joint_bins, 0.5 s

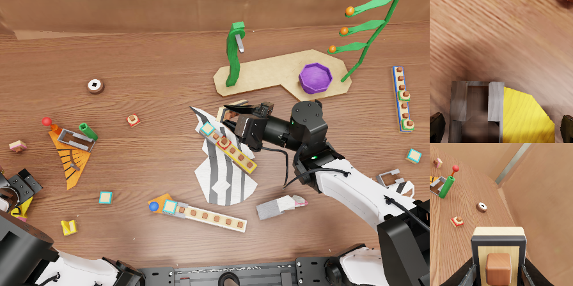R joints 22 88 40 36 -40 -45, 351 2 232, 47 87 -14, 73 -30 61, 31. L joints 56 108 55 -9 8 16, 252 577 27, 38 30 -88, 62 -79 0, 88. Camera 44 46 888, 34 -2 -94, -6 -100 0

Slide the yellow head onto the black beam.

128 128 128 128 128 128 0 128 129 128 129 128 128 239
